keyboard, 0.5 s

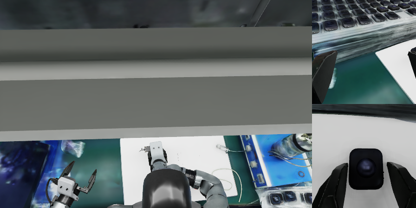R 21 1033 213, -8 75 66, 99 -1 13, 46. L -241 856 114, 34 25 91, 94 -1 -34, 82. Camera 1050, 2 92 39, 100 -2 0

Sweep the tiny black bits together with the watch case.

R> d40 f1 e7 x1
